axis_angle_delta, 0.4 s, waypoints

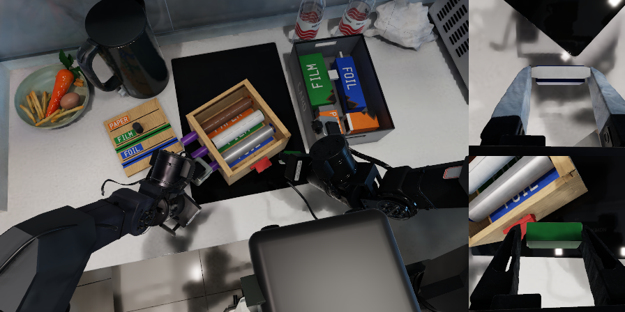R 309 -130 124, 60 25 -76, -12 -91 -39, 42. L 298 125 61, 21 -14 -97, -82 -56 -10, 43. Camera 162 40 743, 29 -7 -96, -24 -97 0

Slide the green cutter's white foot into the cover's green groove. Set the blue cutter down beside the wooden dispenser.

right position: 4.1 -5.7 2.2; rotation: -0.60 -0.78 0.18 19.9; gripper: 0.0
left position: -5.3 -10.6 0.1; rotation: 0.48 0.51 -0.71 17.8; gripper: 0.0
